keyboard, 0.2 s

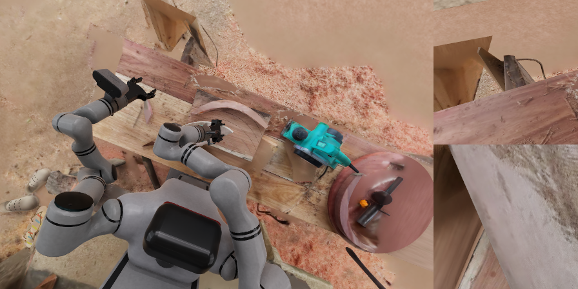R 22 792 -23, 47 88 5, -5 -3 100, 39. L -277 782 149, 36 81 47, 77 3 -64, 64. Camera 908, 0 99 -10, 100 0 0

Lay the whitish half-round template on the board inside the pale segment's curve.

R> d15 r2 w6 k1 e4 j1 x39
